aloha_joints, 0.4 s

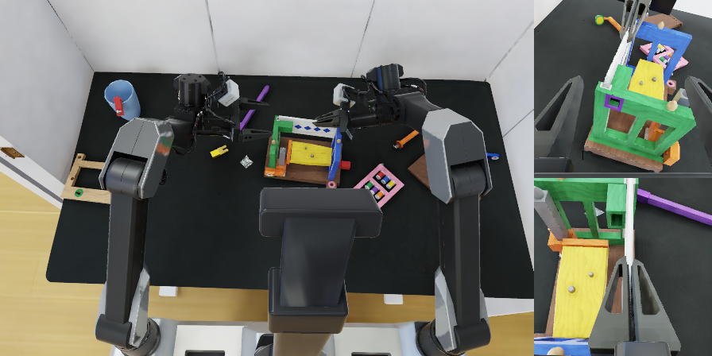R joints 15 131 -105 21 52 -54, 467 -73 146, 11 87 -47, 99 -12 0, 5. L joints -14 130 -82 -27 -68 20, 456 56 174, 8 -98 -16, -98 -11 18, 83. Camera -30 40 968, 39 1 -92, 1 -100 -1
[-0.245, 2.266, -1.428, -0.463, -1.187, 0.357, 0.88, 0.254, 2.292, -1.828, 0.374, 0.902, -0.947, 0.05]

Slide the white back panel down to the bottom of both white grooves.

[-0.245, 2.266, -1.428, -0.463, -1.187, 0.357, 0.89, 0.253, 2.303, -1.797, 0.334, 0.907, -0.956, 0.00]
